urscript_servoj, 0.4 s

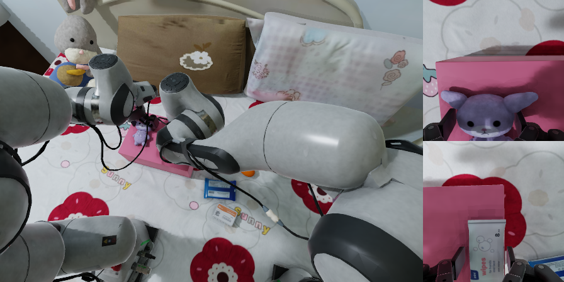R joints 28 27 26 -110 -14 133 63, 383 188 134, -1 0 -100, -3 -100 0, 59. L joints 21 -7 -11 -153 -2 146 13, 404 383 128, 0 0 -100, -2 -100 0, 78. Camera 104 23 867, 39 10 -92, 26 -97 0
servoj([0.4947, 0.4676, 0.4496, -1.9157, -0.2516, 2.3206, 1.0961]) # right
rq_move(88) # right
servoj([0.3724, -0.1158, -0.1861, -2.6739, -0.0267, 2.5477, 0.2198]) # left
rq_move(32) # left

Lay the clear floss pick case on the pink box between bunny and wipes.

servoj([0.4810, 0.4318, 0.4648, -1.9217, -0.2308, 2.2925, 1.0733]) # right
servoj([0.3735, -0.1636, -0.1836, -2.6674, -0.0322, 2.4973, 0.2338]) # left
rq_move(31) # left
